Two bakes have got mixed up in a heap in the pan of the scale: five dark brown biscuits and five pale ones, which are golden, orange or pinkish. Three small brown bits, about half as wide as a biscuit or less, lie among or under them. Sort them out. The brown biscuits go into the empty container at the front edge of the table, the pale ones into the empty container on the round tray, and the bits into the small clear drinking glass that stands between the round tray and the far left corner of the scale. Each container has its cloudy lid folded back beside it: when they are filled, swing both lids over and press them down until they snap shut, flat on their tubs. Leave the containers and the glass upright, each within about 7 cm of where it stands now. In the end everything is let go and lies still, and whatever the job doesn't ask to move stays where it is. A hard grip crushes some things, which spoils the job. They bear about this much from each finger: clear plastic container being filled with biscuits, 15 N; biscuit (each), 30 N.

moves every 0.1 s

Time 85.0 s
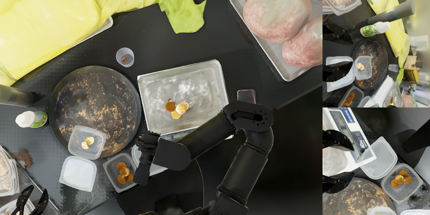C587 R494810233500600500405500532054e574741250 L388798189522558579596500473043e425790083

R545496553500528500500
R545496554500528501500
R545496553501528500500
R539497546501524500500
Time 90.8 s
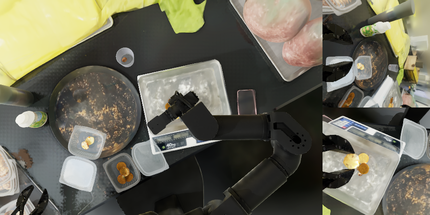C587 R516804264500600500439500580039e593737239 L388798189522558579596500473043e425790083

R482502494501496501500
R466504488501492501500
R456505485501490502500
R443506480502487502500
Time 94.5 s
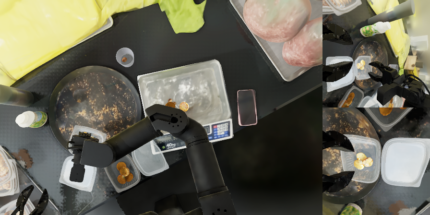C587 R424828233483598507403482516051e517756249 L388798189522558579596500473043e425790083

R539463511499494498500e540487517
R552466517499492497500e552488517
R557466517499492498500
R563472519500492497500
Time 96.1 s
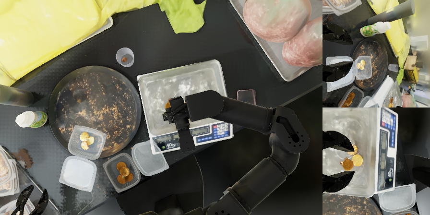C587 R515808259500600501403500475051e594740238 L388798189522558579596500473043e425790083

R504500502
hold
hold
R499506499499504500500
R499512498499509500500
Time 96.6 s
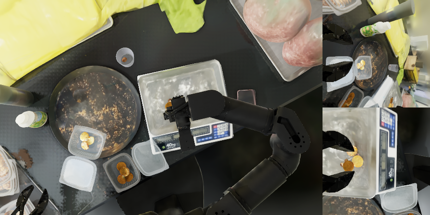C587 R515810259500600501402500480051e595740237 L388798189522558579596500473043e425790083

R500520496498515499500
R500524495498519499500
R500526495498513499500
R501525495499505499500
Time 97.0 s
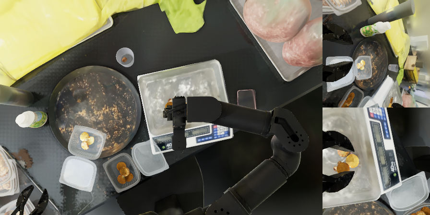C587 R515819259500600499400500500051e596742236 L388798189522558579596500473043e425790083

R501520496
R501515497
R500510498
R500507499
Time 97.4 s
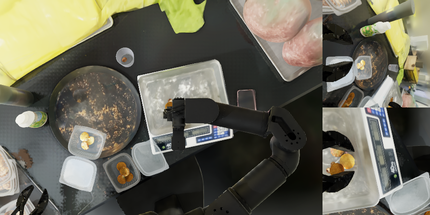C587 R515824258501600499400501500051e595744236 L388798189522558579596500473043e425790083

R500503499
R500502500
R500501500500500500494
R500501500500500500494
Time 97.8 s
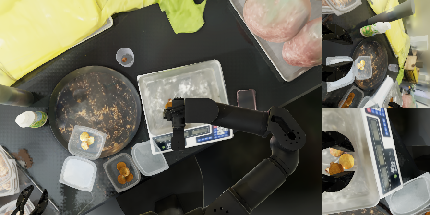C587 R515824258501600499400501500049e595744236 L388798189522558579596500473043e425790083

R500501500500500500488
R500501499499500500488
R500502499499500500488
R500502499500500500489
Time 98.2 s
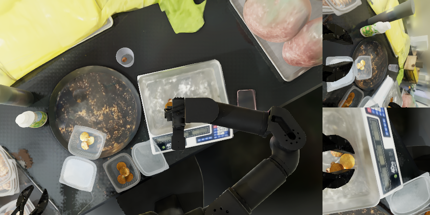C587 R516824258501600499400501500039e595744236 L388798189522558579596500473043e425790083

R500502499500500500492
R500502499500500500494
R500502499499500500494
R500502499499500500504
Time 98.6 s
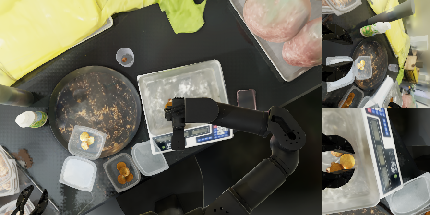C587 R515824258501600499400501500038e595744236 L388798189522558579596500473043e425790083

R500502499
R500502499
R500502499
R500502499
R500502499
R500502499
R500502499
R500502499
R500502499
R500502499
R500502499
R500502499
R500494499
R500487499
R499474500
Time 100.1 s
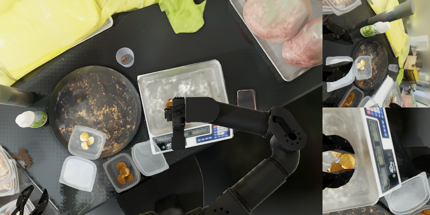C587 R516821257501600497400501500038e595743237 L388798189522558579596500473043e425790083

R498465501
R487465500502500501500
R476469498
R460476492
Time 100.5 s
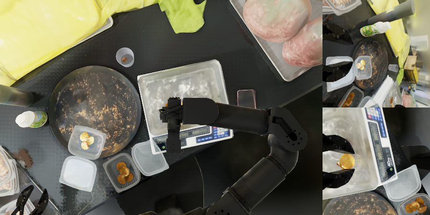C587 R509809256501600498400501501038e591741240 L388798189522558579596500473043e425790083

R450481490502499501500
R443483486
R440482485
R447483487
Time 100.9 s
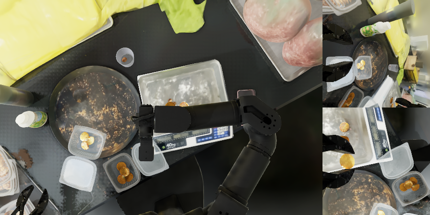C587 R487802250500600499400500500038e573742251 L388798189522558579596500473043e425790083

R455485490
R468489494501500500500
R477492495
R489495498e489488503
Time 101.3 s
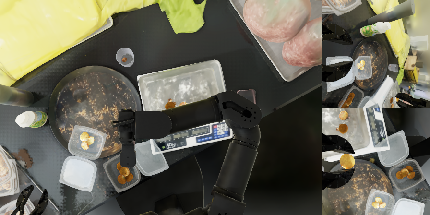C587 R475799247500600499400500500038e560741255 L388798189522558579596500473043e425790083

R496497500e498489501
R501498503
hold
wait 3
R490503498501500501500
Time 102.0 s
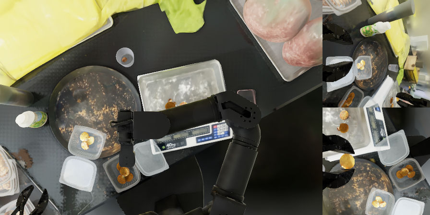C587 R474798248500600500400500500038e558739256 L388798189522558579596500473043e425790083

R481506495501500502500
R465512489501500503500
R455516487501500504500e461500505
R444520482501499505500e450502502
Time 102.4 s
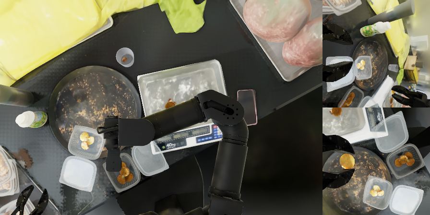C587 R458803243494600502400494501038e546741257 L388798189522558579596500473043e425790083

R438520483503500505500
R437527481503499505500
R439533481502499505500
R447539483501500504500
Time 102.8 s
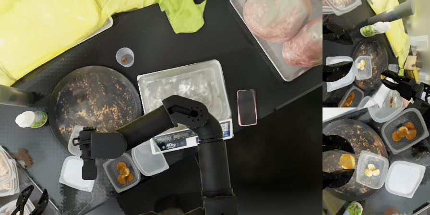C587 R432814237485599506401485500038e525746254 L388798189522558579596500473043e425790083

R453543485501500504500
R467542490e473530484
R479540494500500501500e483529486
R489537497
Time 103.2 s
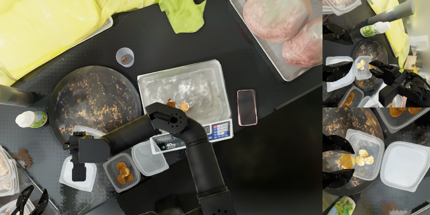C587 R419830234482598508402482500038e514756248 L388798189522558579596500473043e425790083

R494534499
R496527500
R497521499
R498511499500500500514
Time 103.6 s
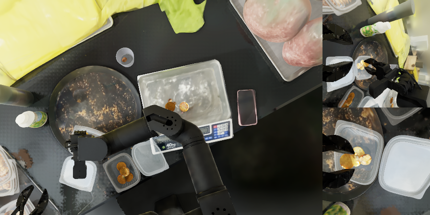C587 R418840234482598507402482500039e512760246 L388798189522558579596500473043e425790083

R499504499500500500514e500507497
R499500499500500500511e501506498
R500500498
R499500498
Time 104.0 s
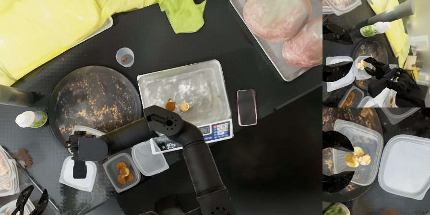C587 R417840234482598508402482500051e512761246 L388798189522558579596500473043e425790083

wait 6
R502490500
R504480499
R508466500
R512458500
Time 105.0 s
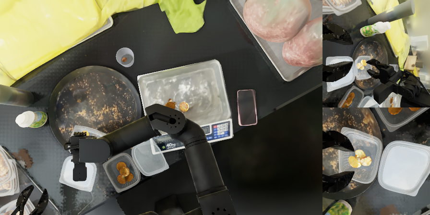C587 R420831233483598507401483500051e515759248 L388798189522558579596500473043e425790083

R525460507
R537467513500500499500e536491515
R551472519499500497500e547492515
R555471518498500498500
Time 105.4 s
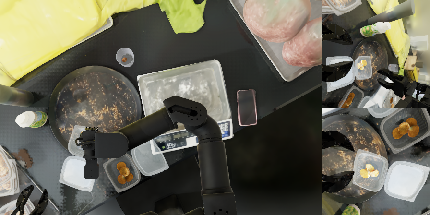C587 R437818238486599506401486500051e530754253 L388798189522558579596500473043e425790083

R561475521499501498500
R562478522500500498500
R565485522499500497500
R565489523499500497500
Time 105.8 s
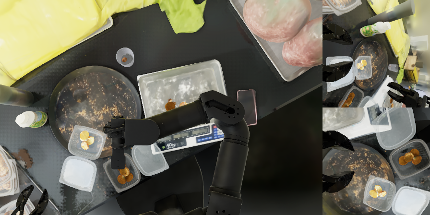C587 R463811247490599504401490500051e555749255 L388798189522558579596500473043e425790083

R566494523499500497500
R566496523499501497500
R566497523499501497500
R566497522499501497500
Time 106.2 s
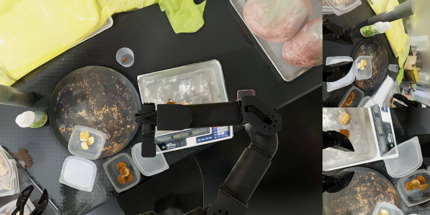C587 R491810256495600502400495499051e579744248 L388798189522558579596500473043e425790083

R565497522499501497500
R564497523
R556497521500502498500
R549497518500502498500
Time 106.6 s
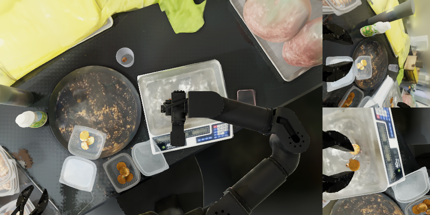C587 R515809264499600501400499500051e595740237 L388798189522558579596500473043e425790083

R534498512499501498500
R525498510
R511499505
R504499502
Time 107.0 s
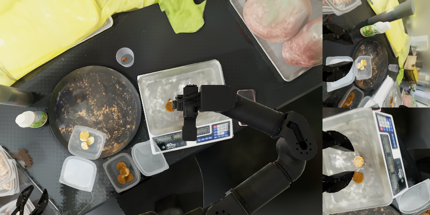C587 R524808267500600500400500501051e599739233 L388798189522558579596500473043e425790083

hold
hold
R499507499500496500500
R499515497499493500500
R500525495498492500500
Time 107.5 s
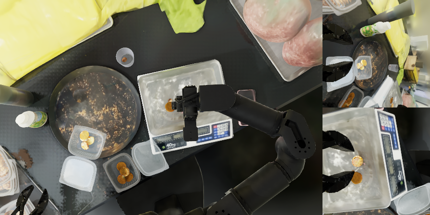C587 R523812267500600500400500494051e598740234 L388798189522558579596500473043e425790083

R501529495498491499500
R502526495498494499500
R500520497
R501515498
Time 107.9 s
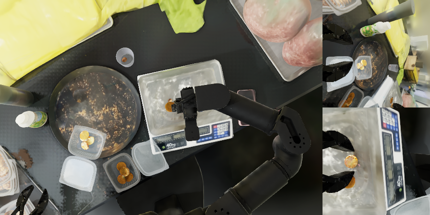C587 R524821266501600499401500487051e597742235 L388798189522558579596500473043e425790083

R500513498
R500509499
R500507499
R500504500
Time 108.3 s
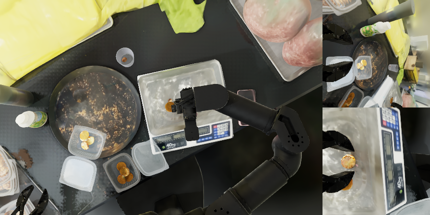C587 R524824266501600499401500487051e596743235 L388798189522558579596500473043e425790083

R500502499
R500501499500501500494
R500501499500501500494
R500501499500500500488
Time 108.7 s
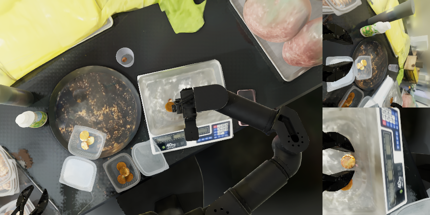C587 R524824266501600499401501487047e597743235 L388798189522558579596500473043e425790083

R500501500500500500488
R500501499500500500488
R500502499499500500488
R500502499499500500488
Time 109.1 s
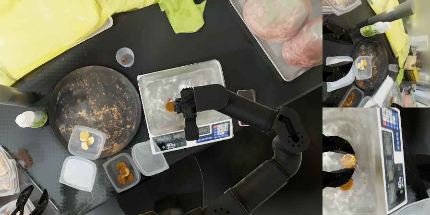C587 R524824266501600499401501487035e597742235 L388798189522558579596500473043e425790083

R499502498500500500490
R499502498500500500494
R500502498499500500494
R500502498499500500494
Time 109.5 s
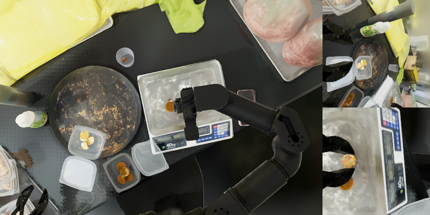C587 R524824266501600499401501487035e596742235 L388798189522558579596500473043e425790083

R500502498500500500504
R500502498
R500502498
R500502498
R500502498
R500502498
R500502498
R500502498
R500502498
R500502498
R500502498
R500502498
R500494498
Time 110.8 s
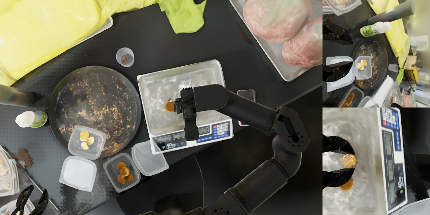C587 R524824266501600499401501487035e597742235 L388798189522558579596500473043e425790083

R500487498
R500474501
R499465502
R487465499502499501500
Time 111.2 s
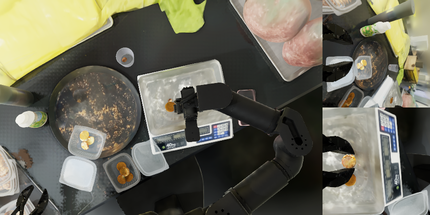C587 R523814265501600498401501487035e596741235 L388798189522558579596500473043e425790083

R476469495
R461476488501498501500
R452481485501498501500
R445483481501497501500
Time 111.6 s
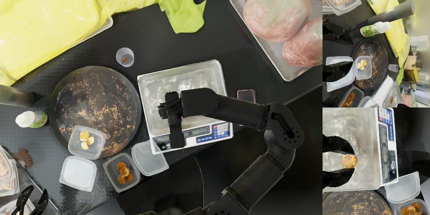C587 R507805260500600499401500486035e588740242 L388798189522558579596500473043e425790083

R442482481502497500500
R448483482502497500500
R455485484e462501519
R469489490
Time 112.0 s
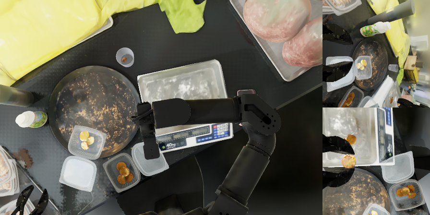C587 R488800253500600500401500483035e573741251 L388798189522558579596500473043e425790083

R478492493
R490495498
R496497499e498494501
R500498501e501494500
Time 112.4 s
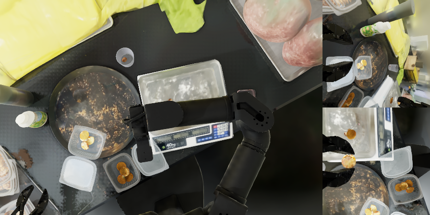C587 R484798251500600500401500483035e569740253 L388798189522558579596500473043e425790083

R500499501
hold
hold
R491501497501500501500
R482504494501500502500
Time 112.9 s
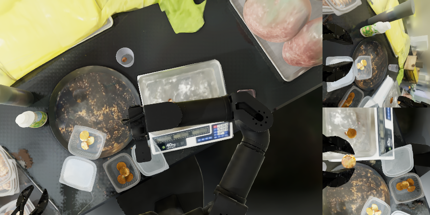C587 R481799251499600501401499484035e566740254 L388798189522558579596500473043e425790083

R467509486501499503500
R458513483501499503500e464500509
R447516477501499503500e452501509
R441516478502500504500
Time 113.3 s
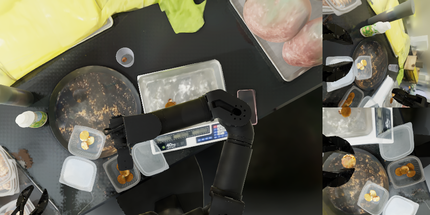C587 R462804244494600503402494484035e551741256 L388798189522558579596500473043e425790083

R437518474501499504500
R437521474501499504500
R439527474502499504500
R442532475502500504500
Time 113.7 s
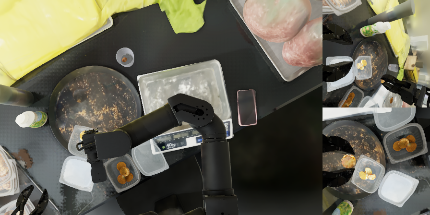C587 R436812234486599506402487483035e528746255 L388798189522558579596500473043e425790083

R449536478501500504500
R454538481501500503500
R468538488
R479537492500500501500e482526485
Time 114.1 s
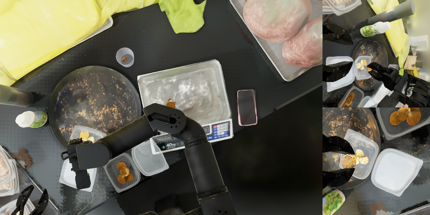C587 R419826228482598508403483483035e512754248 L388798189522558579596500473043e425790083

R489535499e492525488
R495534498
R497526501
R498521500
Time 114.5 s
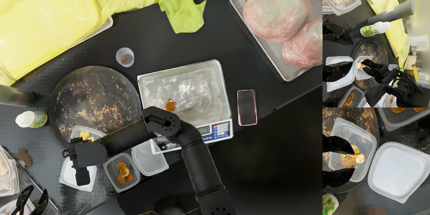C587 R416838228481598507403483483035e510761245 L388798189522558579596500473043e425790083

R498511499500499499514
R500504499500499499512
R500500500500500500509e501504499
Re501504499
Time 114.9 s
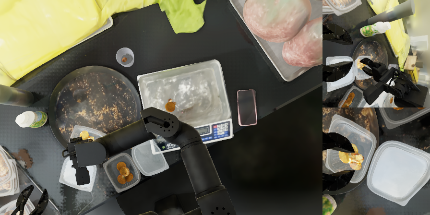C587 R416840228481598507403483483046e510762244 L388798189522558579596500473043e425790083

hold
hold
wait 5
R502490499
R504480498
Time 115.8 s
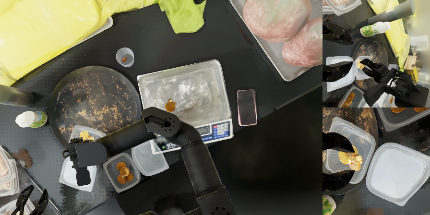C587 R417838228482598507403484482046e511761245 L388798189522558579596500473043e425790083

R507465500
R512455501
R526457510500503500500
R538465517499506499500e535492516
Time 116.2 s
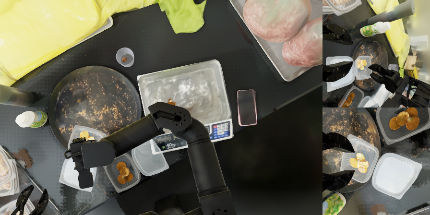C587 R426822230484598507402485485046e519756250 L388798189522558579596500473043e425790083

R550470524498508498500e546493516
R555470525498509498500
R560474528498509497508
R560479529498509498508
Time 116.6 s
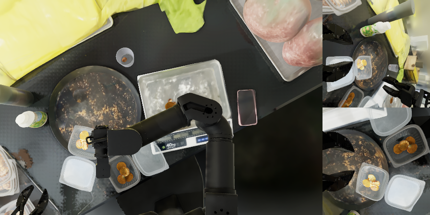C587 R449812240489599505401489498049e540752255 L388798189522558579596500473043e425790083

R563488530498509498506
R564493529498509497500
R565496529498509497500
R565497529498509497500
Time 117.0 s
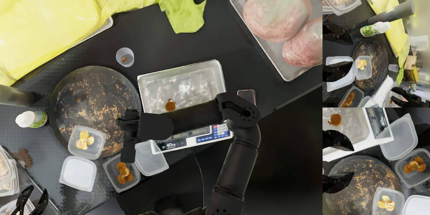C587 R476809253494600503401494511053e565749253 L388798189522558579596500473043e425790083

R565497530498509497500
R565497530498509497500
R556497526499508498500
R548498523499508498500
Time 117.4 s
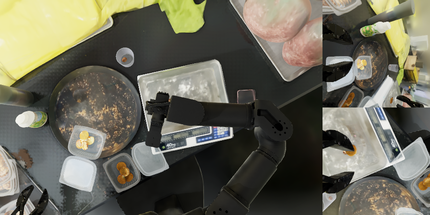C587 R501808263499600501402498522053e585744244 L388798189522558579596500473043e425790083

R534499516499505499500
R524499513499504499500
R511500506
R504500503
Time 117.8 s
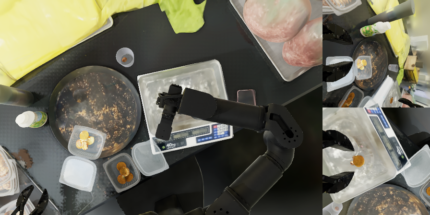C587 R509808267500600500403500526053e591743240 L388798189522558579596500473043e425790083

hold
hold
R499508500
R499516499
R499525497498500499500
